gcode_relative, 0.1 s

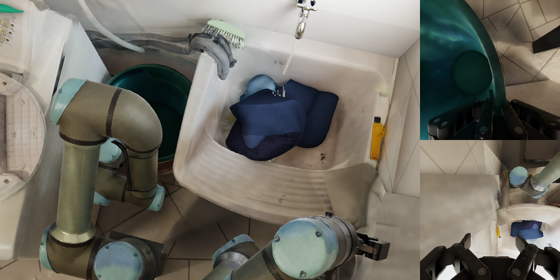R 174 -234 875, 18 -37 -91, 6 93 -36, 88. L 336 344 -5, 14 -1 -99, -97 18 -14, 5. Camera 78 -9 1895, 19 5 -98, 25 -97 0

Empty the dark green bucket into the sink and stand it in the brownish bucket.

T2 G91 G1 X1.5 Y3.0 Z-4.6 A-0.1 B0.3 C-1.3 S0.0
